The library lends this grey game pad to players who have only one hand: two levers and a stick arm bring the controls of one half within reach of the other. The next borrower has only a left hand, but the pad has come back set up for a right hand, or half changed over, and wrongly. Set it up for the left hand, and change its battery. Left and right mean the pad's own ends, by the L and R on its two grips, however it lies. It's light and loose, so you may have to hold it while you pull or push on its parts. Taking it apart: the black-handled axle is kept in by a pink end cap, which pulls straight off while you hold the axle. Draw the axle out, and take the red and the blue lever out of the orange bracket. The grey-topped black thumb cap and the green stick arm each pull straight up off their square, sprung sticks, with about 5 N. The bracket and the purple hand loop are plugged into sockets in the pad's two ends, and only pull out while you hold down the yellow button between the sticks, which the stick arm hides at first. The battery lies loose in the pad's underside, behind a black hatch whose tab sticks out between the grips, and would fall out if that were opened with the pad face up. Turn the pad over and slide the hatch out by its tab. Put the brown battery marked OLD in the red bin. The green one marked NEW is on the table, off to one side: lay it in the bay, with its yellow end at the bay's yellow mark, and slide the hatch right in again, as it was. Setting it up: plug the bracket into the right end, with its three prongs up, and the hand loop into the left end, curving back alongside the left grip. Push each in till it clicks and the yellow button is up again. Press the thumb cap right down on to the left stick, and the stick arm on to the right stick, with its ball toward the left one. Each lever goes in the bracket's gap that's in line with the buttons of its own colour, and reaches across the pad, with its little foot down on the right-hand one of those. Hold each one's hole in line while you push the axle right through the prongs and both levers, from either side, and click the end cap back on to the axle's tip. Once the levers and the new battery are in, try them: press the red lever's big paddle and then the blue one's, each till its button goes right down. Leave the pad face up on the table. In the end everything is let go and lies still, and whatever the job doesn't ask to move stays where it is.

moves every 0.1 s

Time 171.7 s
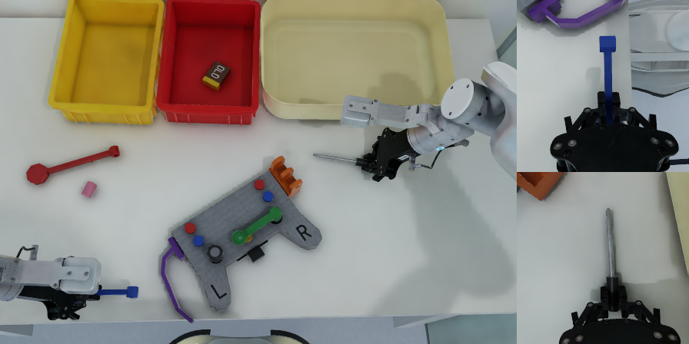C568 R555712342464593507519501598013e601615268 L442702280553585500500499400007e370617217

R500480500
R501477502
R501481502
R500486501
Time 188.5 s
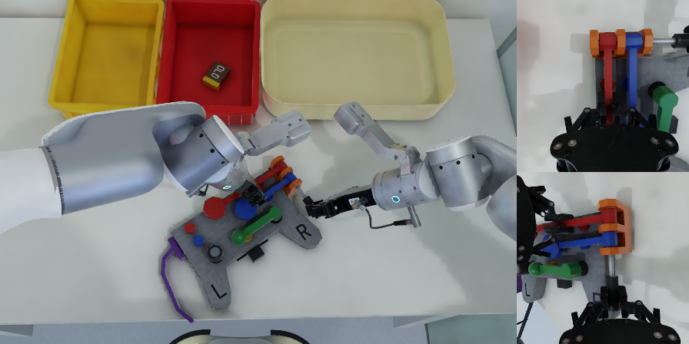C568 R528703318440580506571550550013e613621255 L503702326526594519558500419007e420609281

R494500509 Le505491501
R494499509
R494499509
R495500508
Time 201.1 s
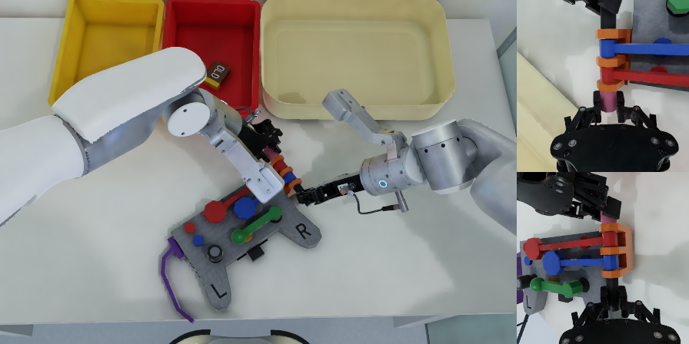C568 R524703323440580506571550550013e609621260 L511702341552585508429548449017e429611284

R500500501500500501518 L501500499499501500517
R500500501500500501518 L501500499499501500517
R500501501500500500514 L501500501500500500514
R500502498 L496501504
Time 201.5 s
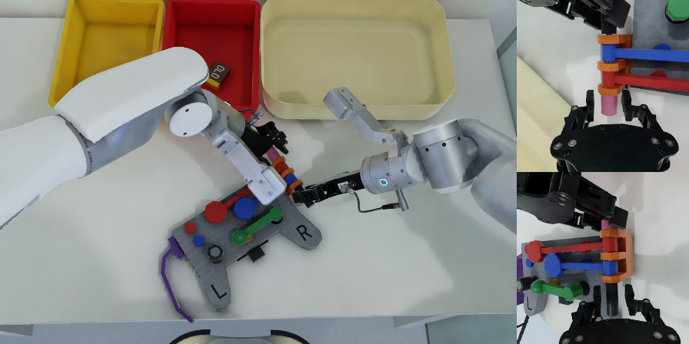C568 R524702323439579507571550550030e609621260 L513702339553585506428548450032e429612284

R500501498 L496500504
L497500503
L498500502
R505491499 L490486496498498502500
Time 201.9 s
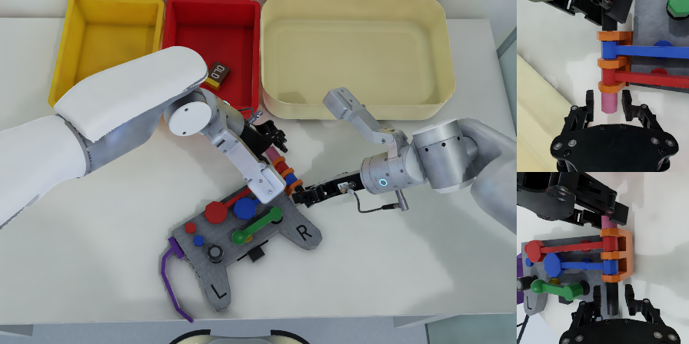C568 R525702323440580506571550550030e609621259 L511701339552585506428547449032e428610283

R510481498 L481471492497497503500
R510478501 L477475480491491506488
R507482502 L477488467485485509488
R503490501 L478495460483485510481
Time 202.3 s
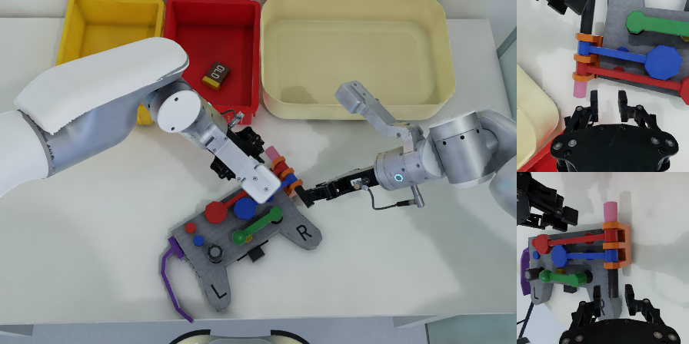C568 R528696322440580506571550550030e612619257 L503695331544590500433533433023e422603281

R500495501 L476496461483485511487
R499498500 L478497466485487510489
R500498501 L482497471487489508494e489498496
R500498501 L487499479491492506491e491501497
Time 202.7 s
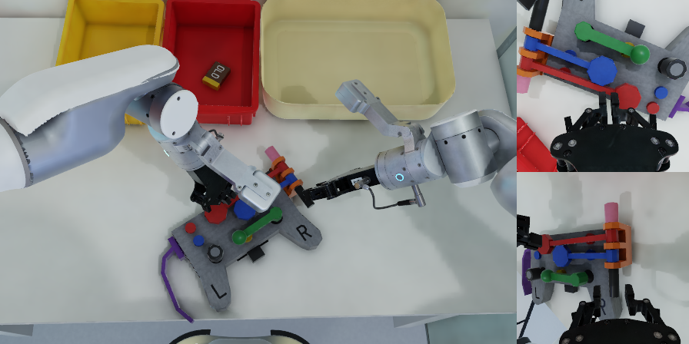C568 R528696322440580506571550550030e612618257 L493694316531594486447504415002e417599278

R500498501e499492502 L493498484493494503494
Re499493502 L497499491496497501500
hold
hold
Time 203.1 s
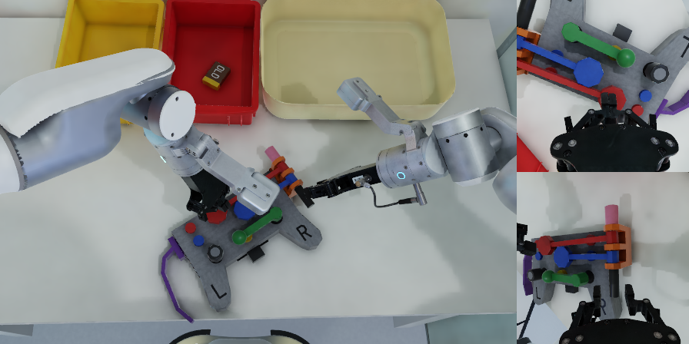C568 R528695323439579506571550550030e612617257 L491693313529594482450499413000e416599278

hold
hold
hold
hold
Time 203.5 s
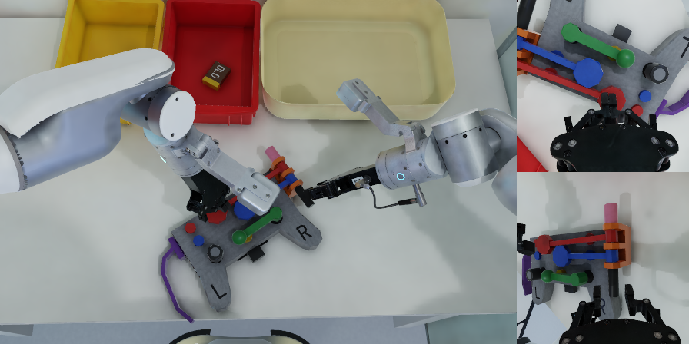C568 R528695323440580506571550550030e612617257 L491693313530594482450499413000e416599278

hold
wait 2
L500511500
L499523500
L497523499
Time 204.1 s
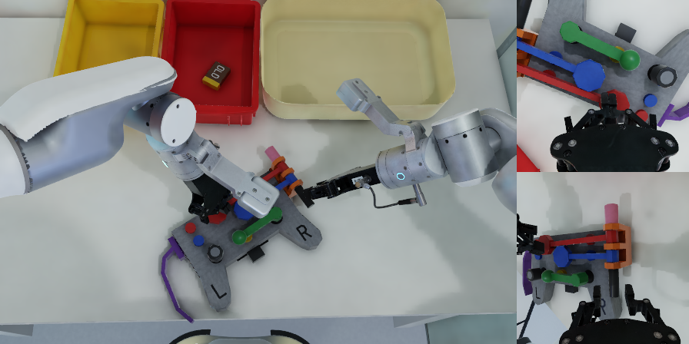C568 R528695323440579506571550550030e612617257 L492698313530594483450500413000e416602279

L497517498
L498513499
L498512499
L498509499
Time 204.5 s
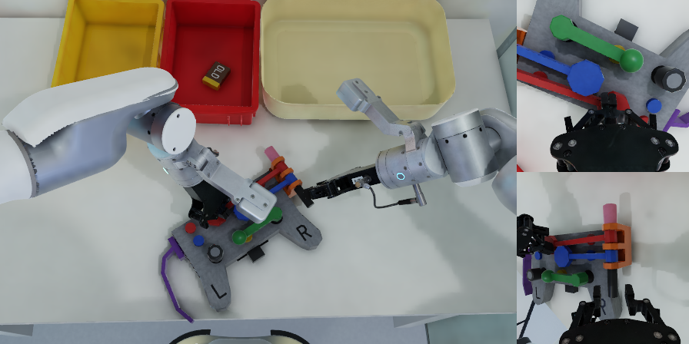C568 R528695323440579506571550550030e612617257 L491703313530594482450500413000e417604279

L498507499
L498505499
L498505499
L498505499
L498505499
L498505499
L498505499
L498505499
L498505499
L498505499
L498505499
L498505499
L498505499
L498505499
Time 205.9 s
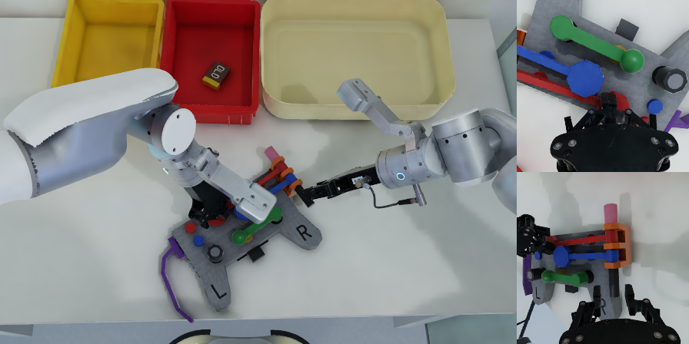C568 R528695323439579506571550550030e612617257 L491703313531594483450500413000e417604279

L499492500
L500479501
L515478504
L530485506
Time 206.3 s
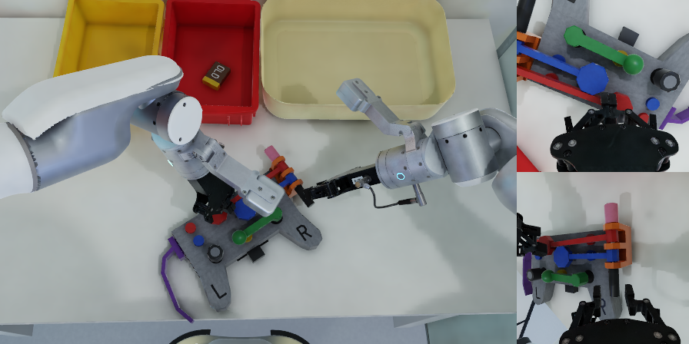C568 R528695323439579506571550550030e612617257 L495697314530594482451499413000e419602280

L531499504
L525509503
L512514501
L503514499
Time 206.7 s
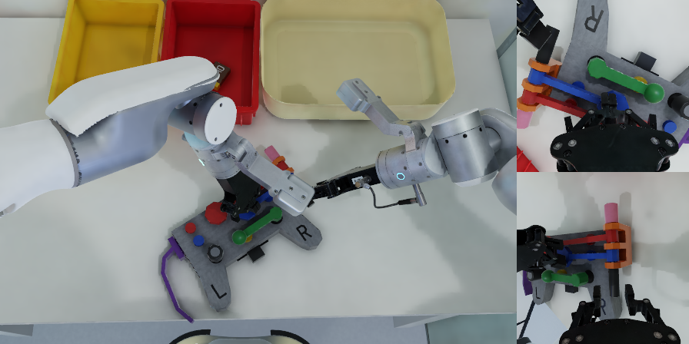C568 R528695323439579506571550550030e612617257 L504699314530594482450500413000e426604282

L498512499
L497511499
L498509499
L498507499
